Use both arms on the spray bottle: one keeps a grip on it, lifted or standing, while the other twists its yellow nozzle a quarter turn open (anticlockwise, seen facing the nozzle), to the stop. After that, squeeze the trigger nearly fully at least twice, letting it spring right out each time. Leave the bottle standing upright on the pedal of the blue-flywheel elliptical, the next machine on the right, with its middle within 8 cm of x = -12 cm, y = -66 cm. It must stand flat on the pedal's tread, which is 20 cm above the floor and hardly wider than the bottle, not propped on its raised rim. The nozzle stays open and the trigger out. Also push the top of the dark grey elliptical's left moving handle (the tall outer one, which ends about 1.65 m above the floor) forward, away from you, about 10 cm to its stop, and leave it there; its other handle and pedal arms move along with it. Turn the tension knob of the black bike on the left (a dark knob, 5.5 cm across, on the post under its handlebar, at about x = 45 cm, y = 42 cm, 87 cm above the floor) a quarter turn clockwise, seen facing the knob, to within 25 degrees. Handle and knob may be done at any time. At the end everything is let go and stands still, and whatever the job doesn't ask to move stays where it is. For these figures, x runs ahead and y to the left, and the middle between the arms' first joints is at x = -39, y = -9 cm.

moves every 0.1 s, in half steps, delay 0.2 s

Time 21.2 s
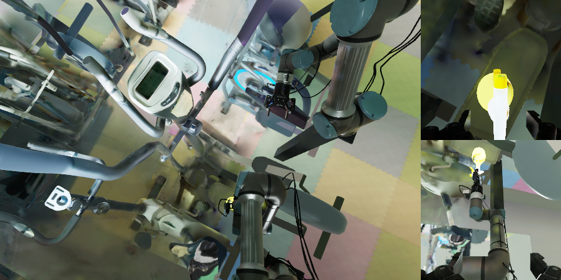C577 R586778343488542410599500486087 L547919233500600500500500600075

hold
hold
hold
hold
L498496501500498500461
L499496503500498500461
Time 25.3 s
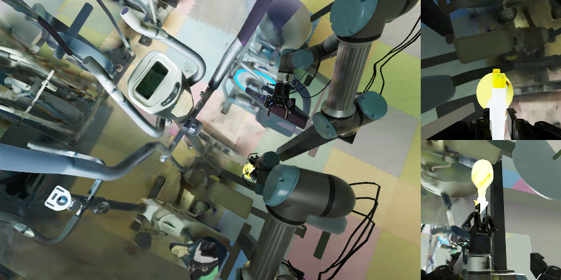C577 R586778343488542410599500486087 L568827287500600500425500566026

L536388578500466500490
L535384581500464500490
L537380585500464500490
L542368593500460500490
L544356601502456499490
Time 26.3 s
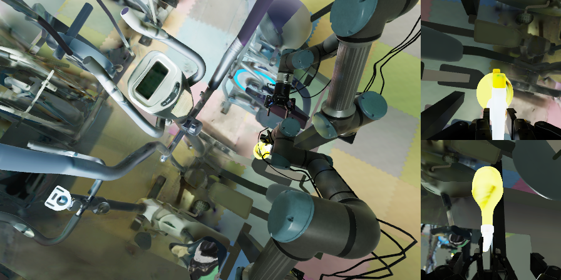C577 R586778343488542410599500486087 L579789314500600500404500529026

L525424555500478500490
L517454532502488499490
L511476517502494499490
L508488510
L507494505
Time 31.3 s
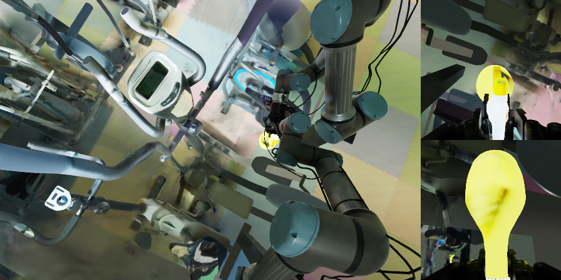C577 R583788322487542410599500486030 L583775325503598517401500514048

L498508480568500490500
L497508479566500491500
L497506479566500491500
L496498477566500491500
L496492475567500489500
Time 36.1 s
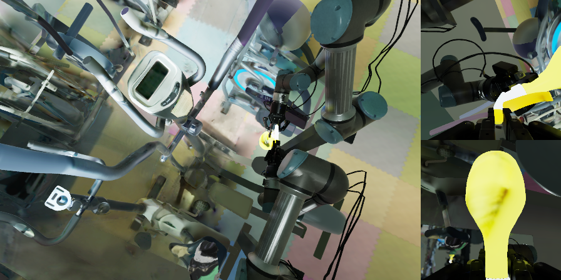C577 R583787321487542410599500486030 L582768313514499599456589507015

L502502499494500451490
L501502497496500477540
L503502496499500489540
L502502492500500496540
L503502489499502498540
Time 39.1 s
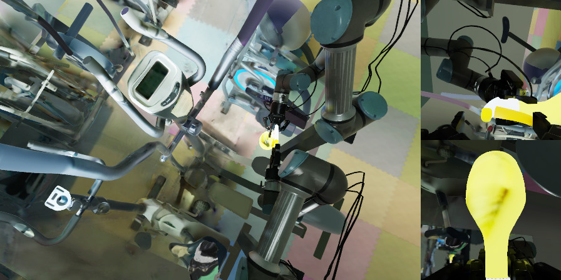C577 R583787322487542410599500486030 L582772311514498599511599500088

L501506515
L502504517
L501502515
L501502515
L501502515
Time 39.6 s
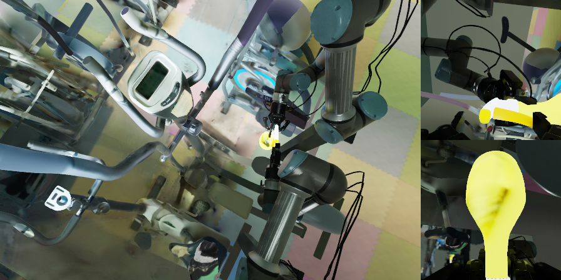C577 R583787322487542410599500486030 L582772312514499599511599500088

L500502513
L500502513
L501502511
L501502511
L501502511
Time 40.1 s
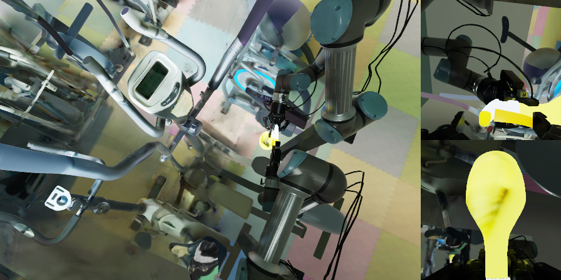C577 R583787322487542410599500486030 L583772314514499599511599500088

L501502511
L501502511
L500502509
L500502509
L500502509
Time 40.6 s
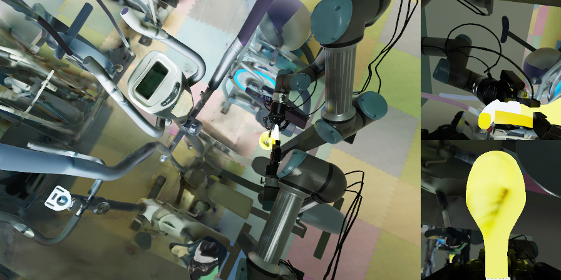C577 R583787322487542410599500486030 L583772316514499599511599500088

L500502509
L500502509
L499502507
L500502504
L500502504
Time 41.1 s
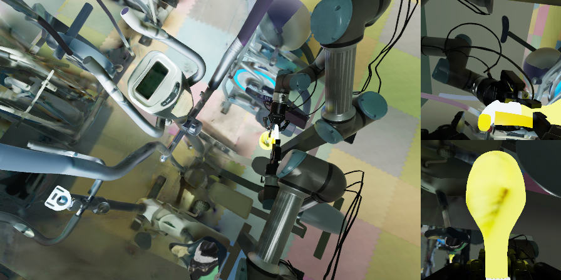C577 R583787322487542410599500486030 L583772317514499599511599500088

L500502504
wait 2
L500500491
L497498479
L495496466
L495496457
L493498454
L495502462
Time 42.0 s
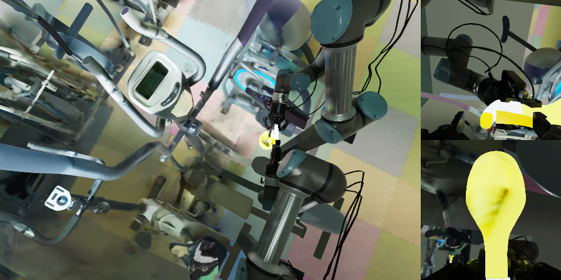C577 R582788322487542410599500486030 L583771315514499599511599500088

L491472437
L486444412
L465412398499498503500
L446388393499494503500
L415376407500490504492
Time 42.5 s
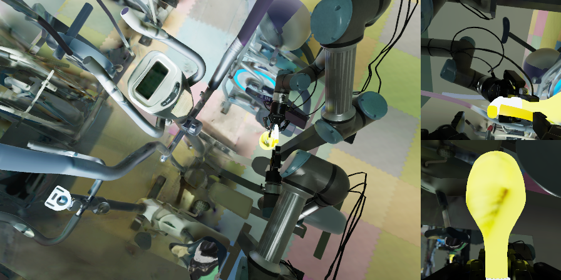C577 R583787322487542410599500486030 L581770308514499599511599500088

L393372422500486504492
L409402447500486504487
L397404458500484504487
L388402466501482506491
L373394467499480507490
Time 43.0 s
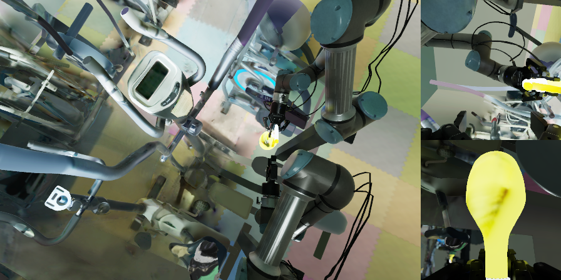C577 R583787322487542410599500486030 L570751294509498600511599501082

L361386467499480507492
L390412474498484505489
L387410473498484505489
L384408472498482505492
L372398470499480507489
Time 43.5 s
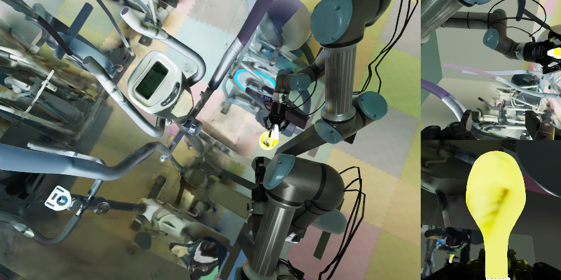C577 R583787322487542410599500486030 L552735289500498600509600502071

L361388467501478506492
L390412474500484504489
L386410471500484504489
L382408471498482505492
L371398468498480505489
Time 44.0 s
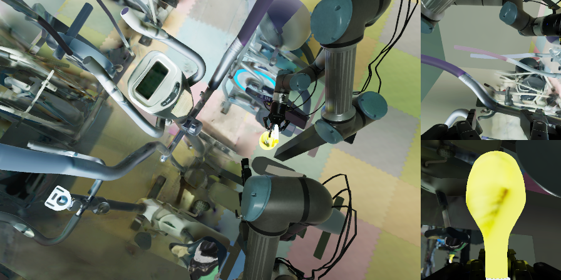C577 R583787322487542410599500486030 L535721285491497600507600504061

L358388466498478505493
L389412472498484505490
L386410471500482504490
L383406470500482504493
L372396470500480504490
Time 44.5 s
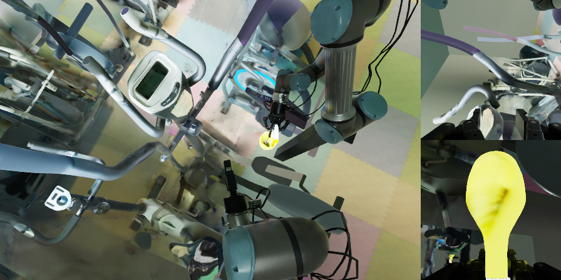C577 R583787322487542410599500486030 L515705281481496598505600505049

L359386468498478505492
L390412474498484505489
L385408474498484505489
L382406471498482505492
L370396471500480504489
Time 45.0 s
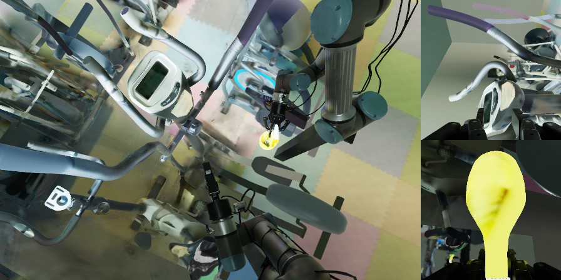C577 R583787322487542410599500486030 L499692277472495596503600506040

L359386468500478504493
L390410474500484504489
L387408473500484504489
L383404470500482504492
L371396468498480505489
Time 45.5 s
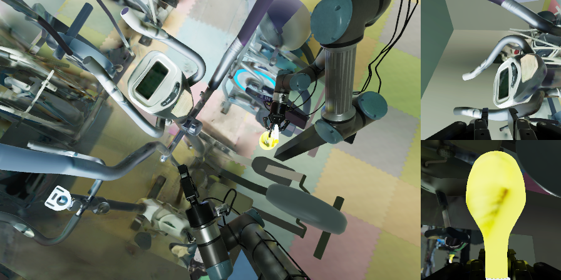C577 R583787322487542410599500486030 L479675273463494593500600507028

L358386466498478505492
L390412474497484504489
L387408473499482503489
L382406471499482503492
L369396469500480504490
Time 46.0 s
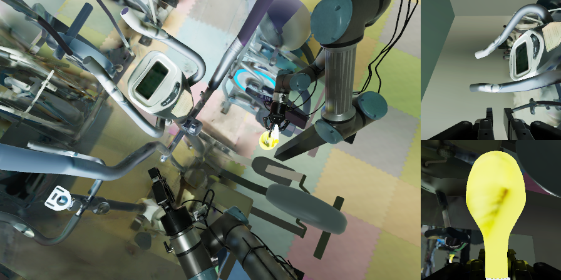C577 R583787322487542410599500486030 L462661269455493589498600507019

L358386466500478504493
L390410474499484503490
L387408473497482504490
L383408473497482504492
L406428478497486504494
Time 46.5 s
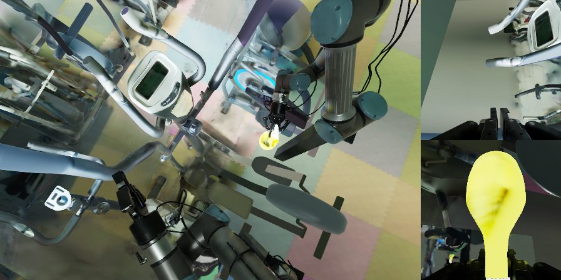C577 R583787322487542410599500486030 L443645264446491584496600508007

L430450484499490503500
L458474489498494501500
L477490495
L487498498
L493502499
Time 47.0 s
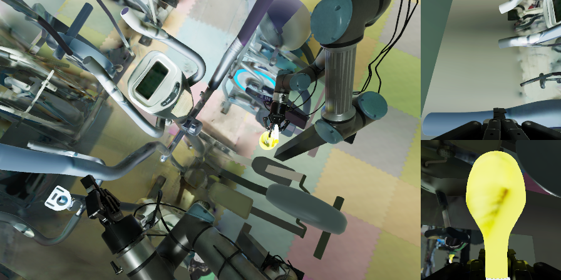C577 R583787322487542410599500486030 L431634261441490580494600508001

L496504500
L498504501
L501504502
hold
hold
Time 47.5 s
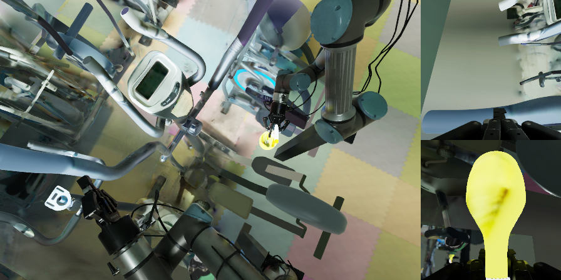C577 R583787322487542410599500486030 L429634261440491580494600507001

hold
R503506505503498501490
R508526519505490502490
R515554540508478502490
R526592563512462505490
R537632592515448506490
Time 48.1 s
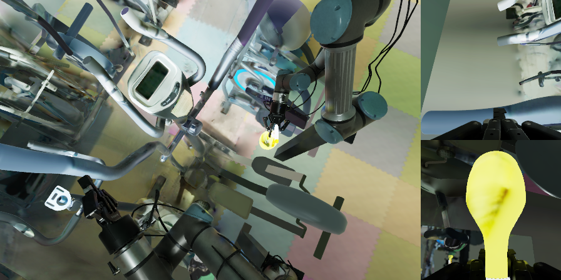C577 R583788322489543410599500488030 L429635261440491580494600507001

R549674619518432508490
R559714646521418509490
R549676619515434507490
R555702634515424506490
R563726648515416506490
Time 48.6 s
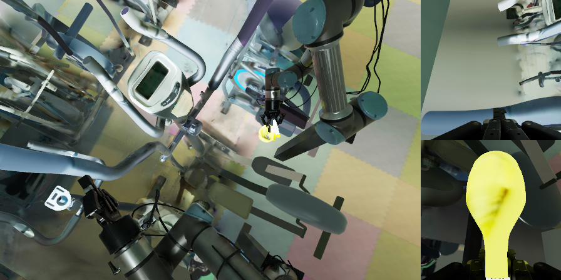C577 R589809337512550414599504516030 L429635261440491580494600507001

R552686620511432503490
R561718640511420503490
R568742654510410501490
R555698625509426500490
R562722639507414496490
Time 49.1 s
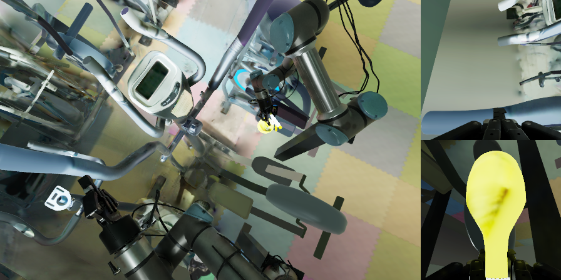C577 R597839357542556429585504553030 L429634261440491580494600507001

R568738645505408493490
R556690615503426494490
R560706622502418492490
R564708620502414487490
R568718625500406484490
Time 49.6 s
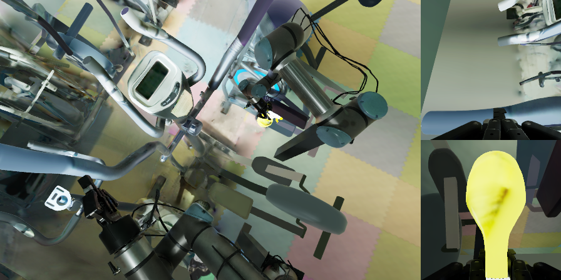C577 R607873378569558456554500584030 L429634261440491580494600507001

R553670597500426484490
R552660588499426482490
R548644576500430479490
R547636570499432478490
R544620560499438478490
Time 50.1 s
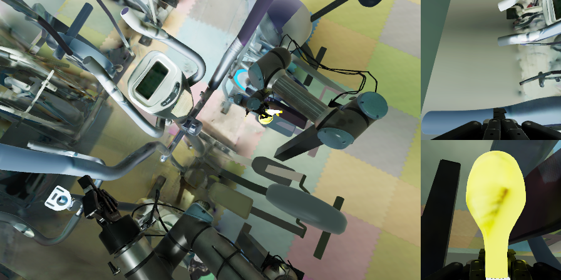C577 R615901394584552489515497599030 L429634261440491580494600507001

R537598546500448479490
R528570530500462484490
R518544520500474491490
R510524510500484496490
R506512506501492497490
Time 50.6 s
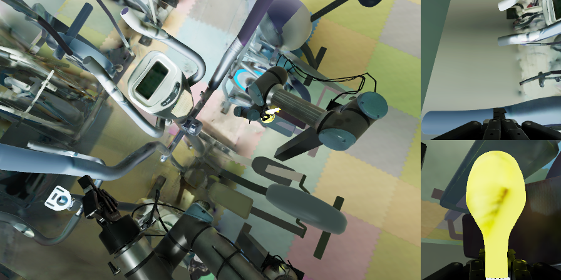C577 R621918403589543515485498599030 L429634261440491580494600507001

R504506503
hold
hold
hold
hold
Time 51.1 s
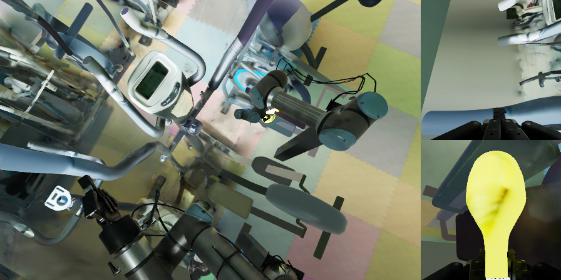C577 R622920404589542519480498598030 L429634261440491580494600507001

R501502502
R503506505
R504508507
R505508509
R506508511
R505506509
R504508507
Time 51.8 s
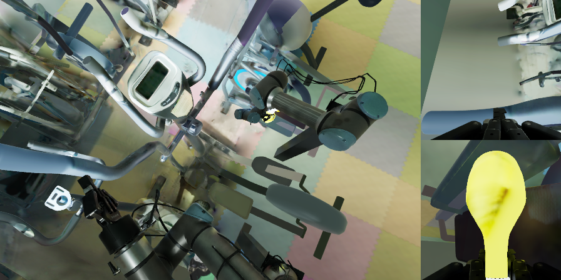C577 R623921404589542519480497598030 L429634261440491580494600507001

R502508504
R501508502
R499508503
R500508500
R500508500
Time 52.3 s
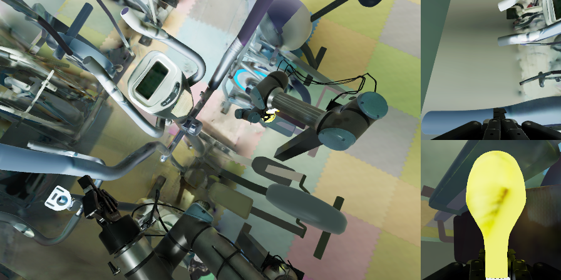C577 R623922405589542519480497598030 L429634261440491580494600507001

R500508500
R500508500
R500508500
R500508500
R500508500
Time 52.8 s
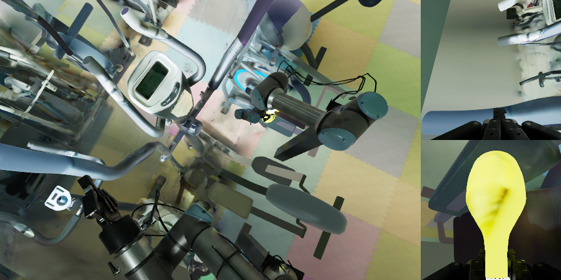C577 R623924405589542519480497598030 L429634261440491580494600507001

R500508500
R500508500
R500506500
R500504500
hold
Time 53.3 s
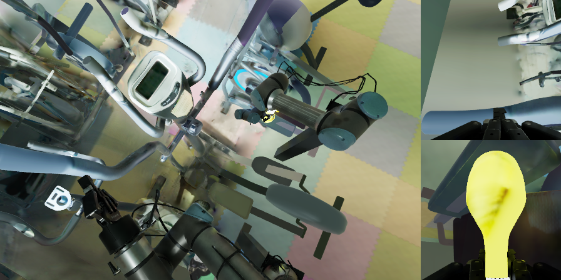C577 R623925405589542519480497598030 L429634261440491580494600507001

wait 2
R500502500
hold
R500504500
R500506500
R500506500
R500506500
R500506500
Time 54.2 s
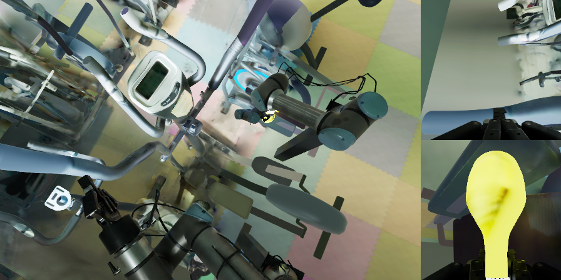C577 R623926405589542519480498598030 L429634261440491580494600507001

R500506500
R500506500
R500506500
R500506500
R500500500
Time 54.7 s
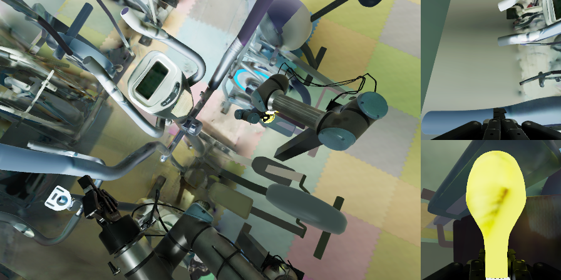C577 R623927405589542519480498598030 L429634261440491580494600507001

hold
R500498500
R499496498
R499494498
R497492499
R497492499
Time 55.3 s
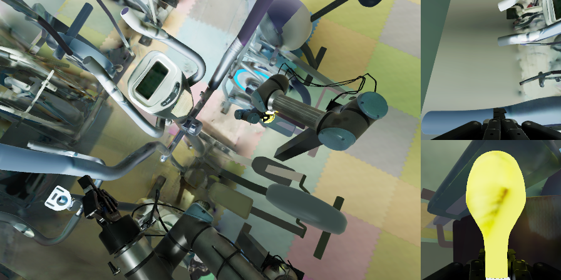C577 R623927405589541519480498598030 L429634261440491580494600507001

R495494503500500500532
R495494503500500500532
R495496503500500500532
R495496503500500500532
R477482499500500500529
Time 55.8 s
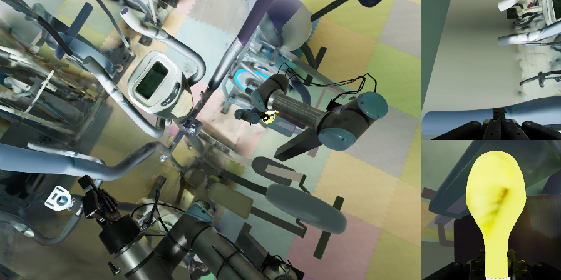C577 R623926405589541519480498598031 L429634261440491580494600507001

R459468493500500500512
R428444485
R399424478
R383410473
R375404471
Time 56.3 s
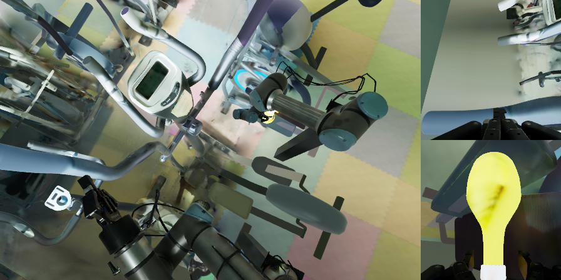C577 R619923404589541519480498598061 L429634261440491580494600507001

R403424478
R434448484
R463470491
R483486493
R492494498
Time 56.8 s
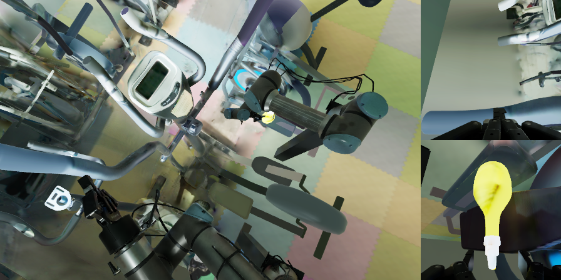C577 R604911401589541519480498598061 L429634261440491580494600507001

R497498499
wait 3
L489502504
L477502508
L466502512
L459502513
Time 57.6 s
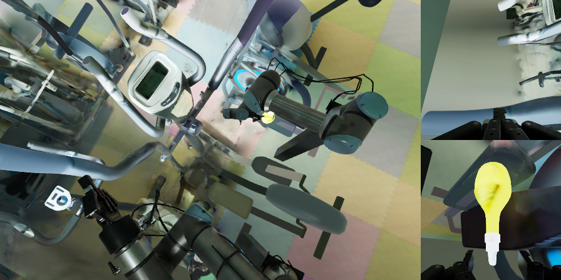C577 R601909401589541519480498598061 L429635261440491580494600507001

L456502515
L453504514
L456504515
L463502511
L472500511
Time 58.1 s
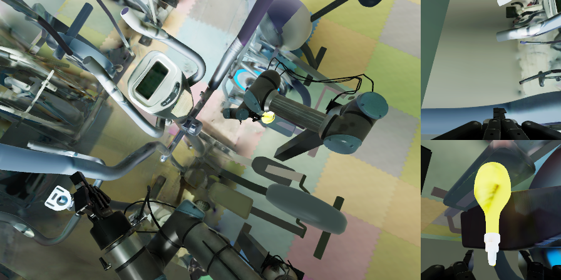C577 R601909401589541519480498598061 L423635263440491580494600507001

L479500507
L485498506
L487498505
L489498506
L489498506
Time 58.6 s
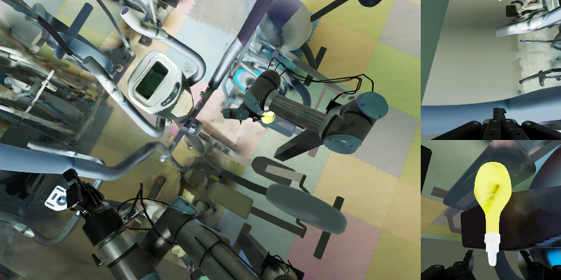C577 R602909401589541519480498598061 L419636265440491580494600507001

L489498506
L489498506
L489498506
L488500507
L486500508
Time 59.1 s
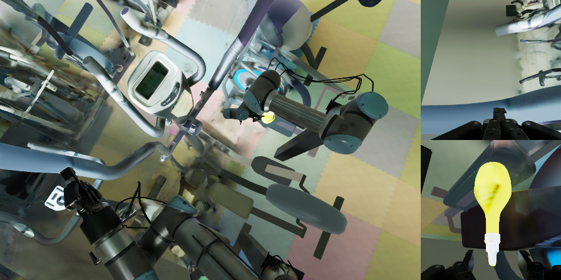C577 R602909401589541519480498598061 L418636266440491580494600507001

L482500510
L479500512
L474500514
L471500518
L466502521
